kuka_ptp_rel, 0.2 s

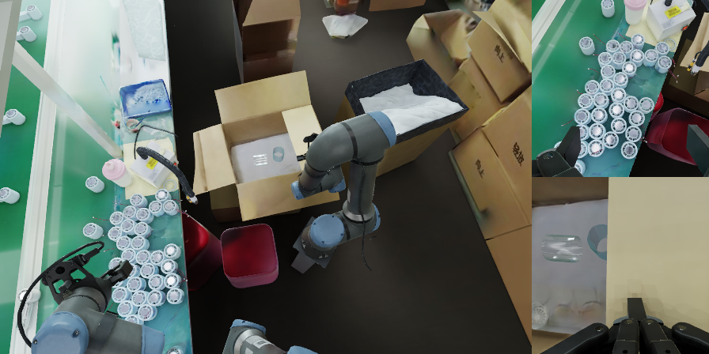R joints -125 -113 -153 24 95 7, 268 -631 -29, 43 -20 -88, -64 -76 -14, 0. L joints -74 -66 -85 -95 72 33, 409 200 549, 45 -19 -87, -38 -93 0, 87. Camera 40 39 1359, 21 -32 -92, -83 -56 0

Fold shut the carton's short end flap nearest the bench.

R: PTP_REL {A1 4.78, A2 3.25, A3 0.19, A4 -3.17, A5 -2.25, A6 4.22}
R: GRIP(0.1)
